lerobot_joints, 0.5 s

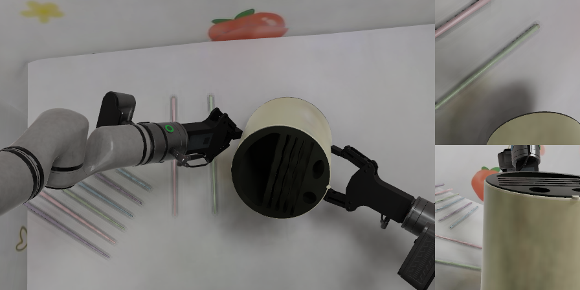R joints -32 116 -83 -89 -76 -70 38, 274 -180 144, 69 65 -31, 68 -45 57, 62. L joints -86 -82 19 -73 132 28 187, 371 -40 143, 11 -71 -69, 67 -46 58, 0. Camera 183 34 902, 22 -5 -97, -22 -98 0
{"right_j1.pos": -31.9, "right_j2.pos": 116.0, "right_j3.pos": -82.8, "right_j4.pos": -89.1, "right_j5.pos": -76.3, "right_j6.pos": -69.9, "right_j7.pos": 38.2, "right_grip.pos": 100, "left_j1.pos": -86.2, "left_j2.pos": -82.0, "left_j3.pos": 19.5, "left_j4.pos": -72.9, "left_j5.pos": 132.0, "left_j6.pos": 28.3, "left_j7.pos": 187.0, "left_grip.pos": 0}

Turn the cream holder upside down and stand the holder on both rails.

{"right_j1.pos": -16.9, "right_j2.pos": 116.2, "right_j3.pos": -79.7, "right_j4.pos": -67.4, "right_j5.pos": -64.4, "right_j6.pos": -82.5, "right_j7.pos": 2.3, "right_grip.pos": 100, "left_j1.pos": -87.1, "left_j2.pos": -73.7, "left_j3.pos": 19.0, "left_j4.pos": -80.0, "left_j5.pos": 132.4, "left_j6.pos": 30.7, "left_j7.pos": 186.3, "left_grip.pos": 0}
